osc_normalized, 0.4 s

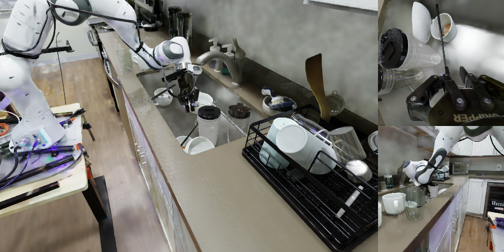R 647 -206 -58, -12 -64 -76, -47 71 -52, 30. Camera 298 -952 499, 33 71 -62, 91 -42 0

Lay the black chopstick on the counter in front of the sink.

[0.003, -0.067, -0.037, -0.007, 0.009, 0.064, 0.31]
